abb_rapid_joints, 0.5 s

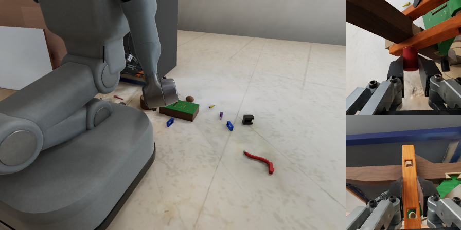R joints -85 67 5 90 96 -10 -34, 381 -30 258, 79 62 4, 2 4 -100, 17. L joints -21 -38 108 -107 -14 -3 -15, 413 42 263, 40 -73 -55, -74 10 -67, 17. Camera -670 -640 755, 76 33 -56, 40 -92 0
T_ROB_R: MoveAbsJ [-84.7,66.9,4.6,89.7,96.4,-10.1,-33.8], vmax, fine, tool0;
T_ROB_R: g_MoveTo 17.2;
T_ROB_L: MoveAbsJ [-20.8,-38.1,107.9,-107.1,-14.1,-3.1,-15.1], vmax, fine, tool0;
T_ROB_L: g_MoveTo 17.3;

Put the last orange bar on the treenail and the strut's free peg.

T_ROB_R: MoveAbsJ [-84.1,68.3,3.6,89.7,95.6,-9.4,-32.6], vmax, fine, tool0;
T_ROB_R: g_MoveTo 0.0;
T_ROB_L: g_MoveTo 0.0;
